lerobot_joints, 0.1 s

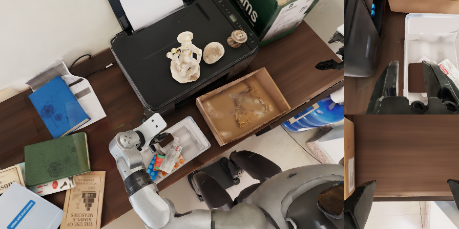R joints -83 -94 74 23 68 66 34, 280 -374 173, 37 -4 -93, 11 -99 8, 81. L joints -59 71 -55 37 -41 -6 -81, 307 200 116, 9 -68 -72, -99 -14 1, 25. Camera 165 225 763, 26 -11 -96, -42 -91 -1
{"right_j1.pos": -83.4, "right_j2.pos": -94.5, "right_j3.pos": 73.9, "right_j4.pos": 23.2, "right_j5.pos": 68.1, "right_j6.pos": 65.6, "right_j7.pos": 34.3, "right_grip.pos": 99, "left_j1.pos": -59.3, "left_j2.pos": 70.9, "left_j3.pos": -54.6, "left_j4.pos": 37.4, "left_j5.pos": -40.9, "left_j6.pos": -6.4, "left_j7.pos": -80.7, "left_grip.pos": 31}

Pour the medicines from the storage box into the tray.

{"right_j1.pos": -83.4, "right_j2.pos": -94.5, "right_j3.pos": 73.9, "right_j4.pos": 23.2, "right_j5.pos": 68.1, "right_j6.pos": 65.6, "right_j7.pos": 34.3, "right_grip.pos": 100, "left_j1.pos": -57.7, "left_j2.pos": 68.4, "left_j3.pos": -55.1, "left_j4.pos": 40.4, "left_j5.pos": -40.1, "left_j6.pos": -9.4, "left_j7.pos": -79.3, "left_grip.pos": 30}
